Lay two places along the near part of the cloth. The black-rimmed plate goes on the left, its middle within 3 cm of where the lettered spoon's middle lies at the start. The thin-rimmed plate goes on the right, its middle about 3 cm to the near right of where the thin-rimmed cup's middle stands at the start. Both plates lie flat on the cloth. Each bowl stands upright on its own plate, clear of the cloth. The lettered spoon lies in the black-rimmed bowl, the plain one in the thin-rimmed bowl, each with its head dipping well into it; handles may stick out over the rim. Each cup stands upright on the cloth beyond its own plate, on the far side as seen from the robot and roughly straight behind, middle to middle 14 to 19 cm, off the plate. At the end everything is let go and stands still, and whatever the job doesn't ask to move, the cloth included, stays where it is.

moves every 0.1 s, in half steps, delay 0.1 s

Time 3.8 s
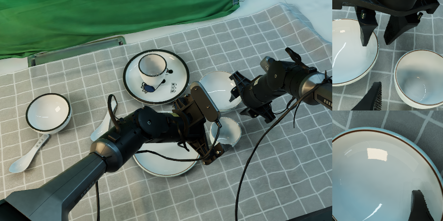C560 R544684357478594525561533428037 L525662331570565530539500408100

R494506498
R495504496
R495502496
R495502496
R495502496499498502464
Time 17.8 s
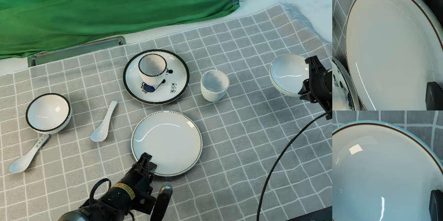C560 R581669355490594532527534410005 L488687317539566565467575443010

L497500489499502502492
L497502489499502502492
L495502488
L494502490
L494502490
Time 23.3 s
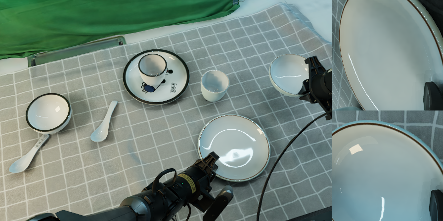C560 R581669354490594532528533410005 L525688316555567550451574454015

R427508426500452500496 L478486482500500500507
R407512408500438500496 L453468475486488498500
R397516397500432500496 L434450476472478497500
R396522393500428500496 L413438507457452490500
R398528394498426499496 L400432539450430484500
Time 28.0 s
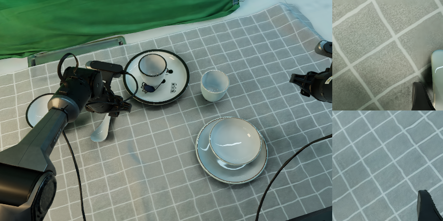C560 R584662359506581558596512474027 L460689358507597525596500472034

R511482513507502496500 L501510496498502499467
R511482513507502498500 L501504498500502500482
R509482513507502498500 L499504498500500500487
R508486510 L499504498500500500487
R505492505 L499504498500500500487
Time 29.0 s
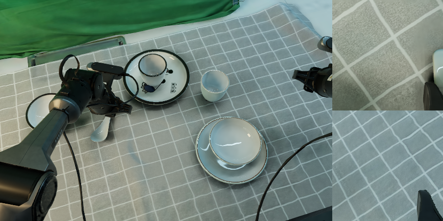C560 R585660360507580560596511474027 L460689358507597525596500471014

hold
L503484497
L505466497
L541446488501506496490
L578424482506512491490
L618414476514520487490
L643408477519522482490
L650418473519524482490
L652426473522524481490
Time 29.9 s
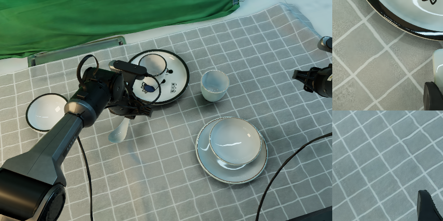C560 R585660360507580560596511474027 L478681352515595527592497460014

L652430475522524481490
L653428477524524480490
L653428477526526480490
L655430478526526480490
L656436476526526482490
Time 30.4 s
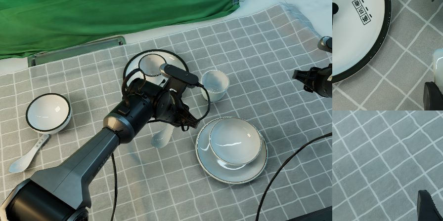C560 R585660360507580560596511474027 L511672345531589534580495440014

L656448474526526482490
L654460474525526484490
L652468475525526484490
L625486482522522487490
L601502488520516489490
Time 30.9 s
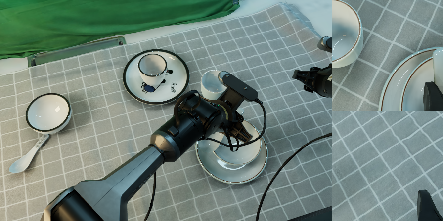C560 R585660360507580560596511474027 L542669338546580538566497425014

L559514497515508492490
L531518506510504494490
L514510510508500494490
L506508508505500495490
L505500505
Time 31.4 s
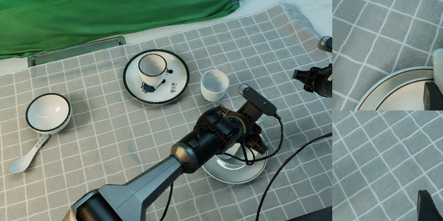C560 R585660360507580560596511474027 L549676337550577540563499423014

L505492505
L503488505
L503488505
L503488505
L503488505
L503488505
L501488504
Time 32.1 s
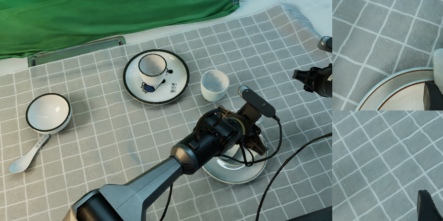C560 R585660360507580560596511474027 L549677337550576541563500423014

L501490502
L499492502
L499492502
L499492502
L500494500
L500494500
hold
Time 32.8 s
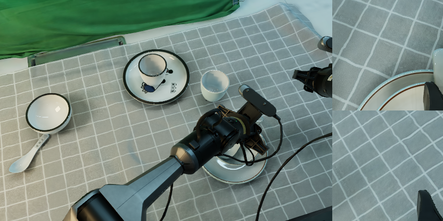C560 R585660360507580560596511474027 L549676338551576541563500423014

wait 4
L493482494500500500514
L488468491500500500514
L455450504497492503511
L424444519494484507500
L384454545492474508500
L356464571490466508500
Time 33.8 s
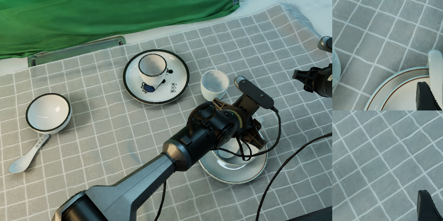C560 R585660360507580560596511474027 L543666338549576542566500425027

L342474586492460506500
L340482587492460506500
L343484588495460505500
L347486589497460503500
L353488593502460501540
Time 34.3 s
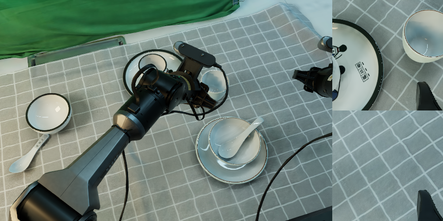C560 R585660360507580560596511474027 L512659357533579551584500445027

L358488594505462497540
L393504583505468497540
L427522571503476497538
L464534542501486498526
L491532518498494499509
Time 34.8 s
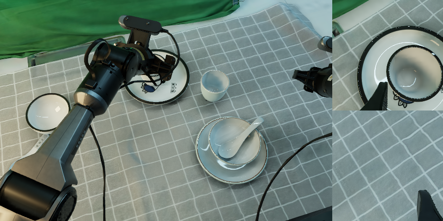C560 R585660360507580560596511474027 L486657375521577560594500467099

L502520507
L505516505
L505514505
L505514505
L503512503
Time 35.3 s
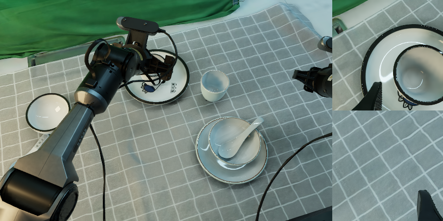C560 R585660360507580560596511474027 L486658375521577560595500468099

L503506503
L504502501
hold
hold
hold
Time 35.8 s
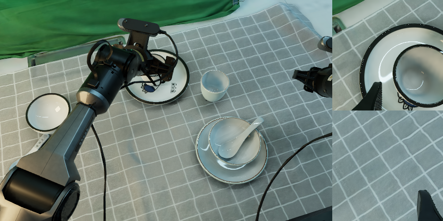C560 R585660360507580560596511474027 L487659376521577560595500468099

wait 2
L505534514
L509568527
L511586534
L509588534
L507562527
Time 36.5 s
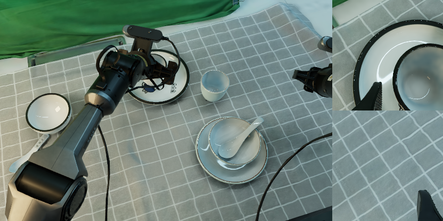C560 R585660360507580560596511474027 L488670379521577560595500468099

L504538522
L502514515
L499502510
L496496505
L497496503
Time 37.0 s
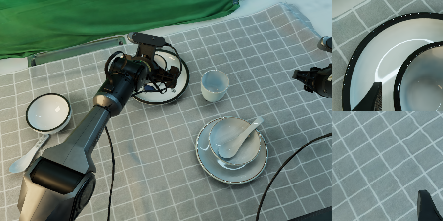C560 R585660360507580560596511474027 L490677382521577560595500467099

L496498501
L496498501
L496498501500498500460
L496500501500500500460
L498500499500500500460
L498500499500500500460
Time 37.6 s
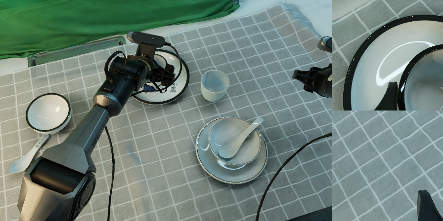C560 R585660360507580560596511474027 L489677383521577560595500468074

L501500498500500500460
L501500498500500500460
hold
hold
hold
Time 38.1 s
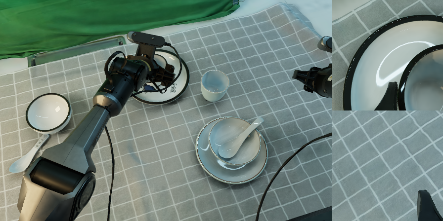C560 R585660360507580560596511474027 L489677383521577560595500468074

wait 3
L498480499
L496460499
L463434492500490500490
L432408490502482501490
L389406488502472499490
L359416486504468499490
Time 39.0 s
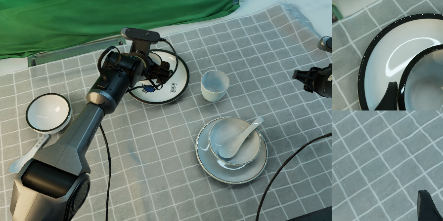C560 R585660360507580560596511474027 L482668380516578560597500475074

L343438484502466499490
L339452481502466499490
L343458484504466499490
L345460485506466500490
L345466485508464500490
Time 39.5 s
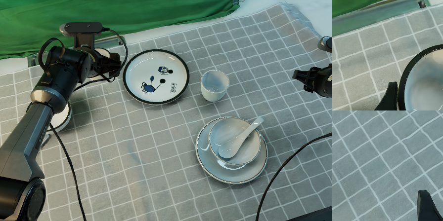C560 R585660360507580560596511474027 L448661375500580560600500500074

L345474485508464500490
L345484485508464500490
L345492485508466500490
L350514486508468502490
L357530486508468502490
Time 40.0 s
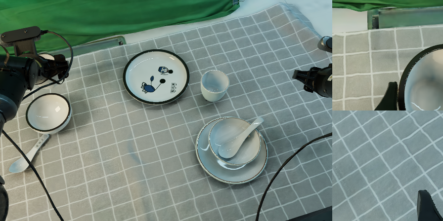C560 R585660360507580560596511474027 L416662370484579559597500525074

L394550494508478502490
L427566501506486502490
L463568507506494502490
L485564508
L495544511
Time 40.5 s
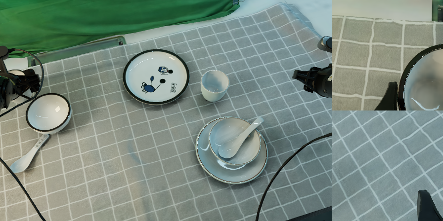C560 R585660360507580560596511474027 L400674368476579557593501537074

L499528512
L501512513
L501504511
L500502508
L500500508
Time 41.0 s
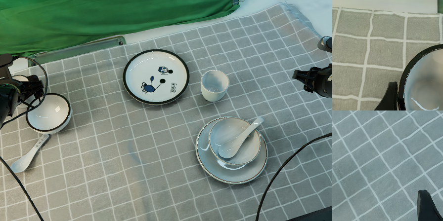C560 R585660360507580560596511474027 L400679368476578558593501537074

L500500508
L500500506
L500500506
L500500506
L501500504
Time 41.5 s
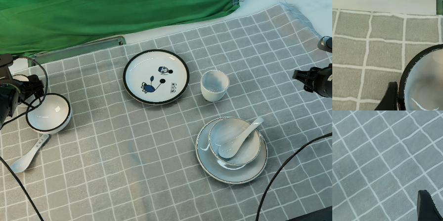C560 R585660360507580560596511474027 L400679369476577559593500537074

hold
hold
hold
L502484492498500499526
L504468485498500499526
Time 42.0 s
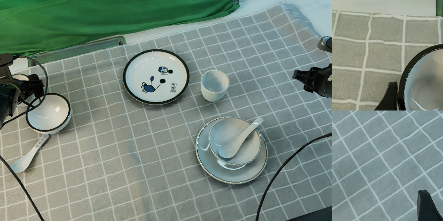C560 R585660360507580560596511474027 L400679369476577559593501536078

L512426470498500501522
L520384458499500502500
L552364439494508507500
L582362427489516509500
L625408414476528512500
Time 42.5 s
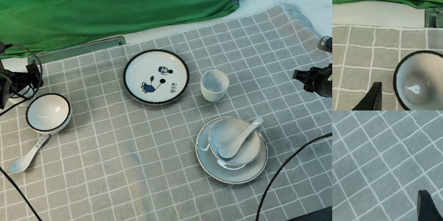C560 R585660360507580560596511474027 L406658362475576560594505533099

L650452406464534511500
L653522411451538512460
L643572417442538513460
L594592443449528511460
L553600467458518509471
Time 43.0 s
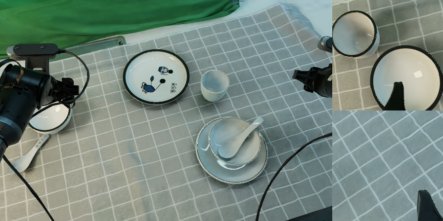C560 R585660360507580560596511474027 L435658348482589543598519504053

L519568482476508506484
L506534487487502503495
L501508488494500500500
L501504488
L501504488
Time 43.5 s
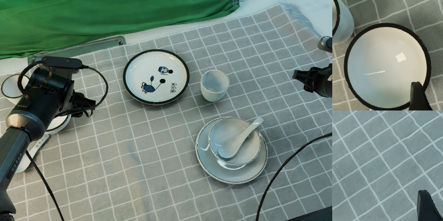C560 R585660360507580560596511474027 L437666347481592535598521499037

L501504488
L503504490
L502502492
L502502494
hold
hold
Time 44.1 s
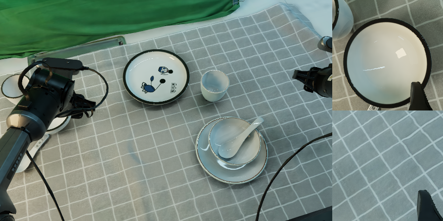C560 R585660360507580560596511474027 L437666346480592534598521499037

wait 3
L495530511
L490562522
L488578530
L485582533
L481562530
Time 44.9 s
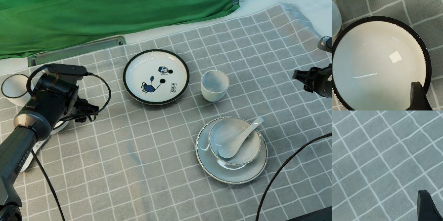C560 R585660360507580560596511474027 L437675348481593532598521497037

L482544526
L487526519
L490514514
L491508510
L492506508
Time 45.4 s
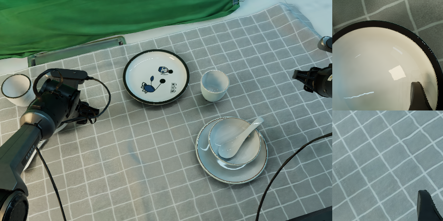C560 R585660360507580560596511474027 L436682350481593532598521497037

L492506508
L494504507
L495504505500500500464
L497500503500500500464
L499498502500500500479
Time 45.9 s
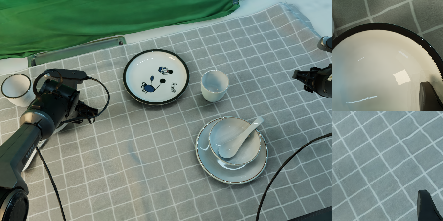C560 R585660360507580560596511474027 L435682351481592533598521498016

L501498502500502500491
L501498502500502500491
L501498502500502500491
hold
hold
hold
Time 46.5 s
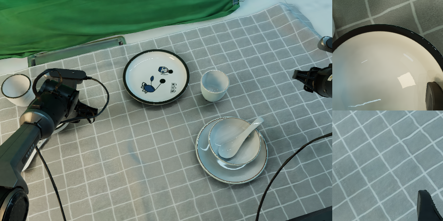C560 R585660360507580560596511474027 L434683351481592533598521498010

hold
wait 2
L502478499
L502458499
L541442503502516501491
L579430507502534501491
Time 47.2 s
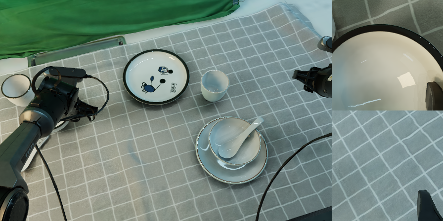C560 R585660360507580560596511474027 L435680352481593532598521497010

L601454509504542501491
L609486509504544499491
L576516504502532501491
L544534506502520501491
L521536506502510501491
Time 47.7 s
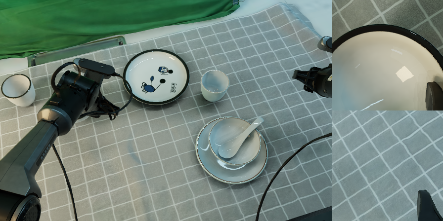C560 R585660360507580560596511474027 L451677353490593536594521474010

L510536503
L504520501
L502508501
hold
hold
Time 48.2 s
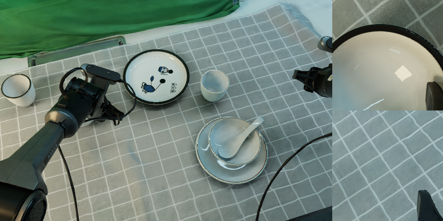C560 R585660360507580560596511474027 L453682354491593536594520471010

hold
L502482494502500501517
L504466486502500501517
L473446464492506498513
L440436440482512497500
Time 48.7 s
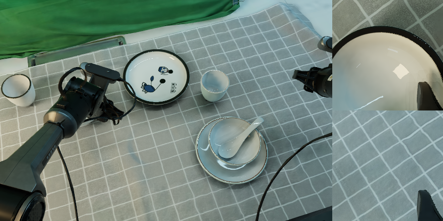C560 R585660360507580560596511474027 L453678353491592538593521471026

L393446419472516497500
L359462410468514495500
L345484406467516493500
L345498406470518488500
L385518427476520483508
